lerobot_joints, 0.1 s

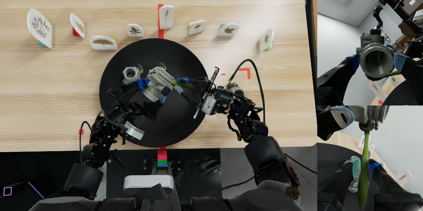R joints 11 29 -31 57 -22 21 67, 287 -51 180, 37 92 9, 81 -37 46, 13. L joints 6 -15 20 76 30 6 -65, 262 10 253, 49 -75 44, -38 -64 -66, 59. Camera 146 1 850, 12 1 -99, -2 -100 -1
{"right_j1.pos": 11.2, "right_j2.pos": 28.7, "right_j3.pos": -31.5, "right_j4.pos": 56.5, "right_j5.pos": -21.9, "right_j6.pos": 21.0, "right_j7.pos": 66.7, "right_grip.pos": 14, "left_j1.pos": 5.5, "left_j2.pos": -15.1, "left_j3.pos": 19.7, "left_j4.pos": 75.6, "left_j5.pos": 29.8, "left_j6.pos": 6.5, "left_j7.pos": -64.5, "left_grip.pos": 63}

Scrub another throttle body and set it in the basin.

{"right_j1.pos": 11.2, "right_j2.pos": 28.9, "right_j3.pos": -32.1, "right_j4.pos": 53.1, "right_j5.pos": -22.7, "right_j6.pos": 19.3, "right_j7.pos": 69.9, "right_grip.pos": 0, "left_j1.pos": 5.5, "left_j2.pos": -15.1, "left_j3.pos": 19.7, "left_j4.pos": 75.6, "left_j5.pos": 29.8, "left_j6.pos": 6.5, "left_j7.pos": -64.5, "left_grip.pos": 19}
